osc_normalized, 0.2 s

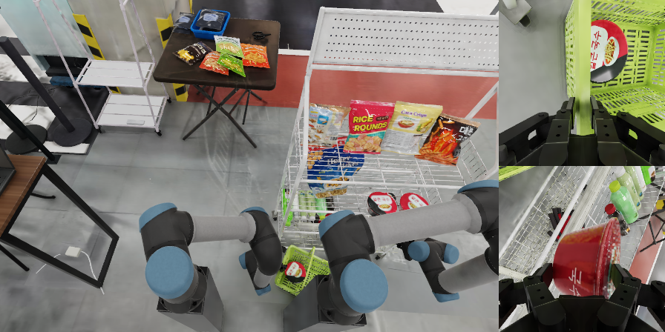R 375 -634 549, 56 41 -72, 57 43 70, 69. L 256 -134 188, -15 -35 -93, -36 -85 38, 17. Camera -165 48 1849, 56 2 -83, 6 -100 2

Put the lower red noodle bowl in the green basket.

[-0.113, -0.006, 0.148, -0.057, 0.080, 0.107, 0.33, 0.000, 0.000, 0.000, 0.000, 0.000, 0.000, 1.00]
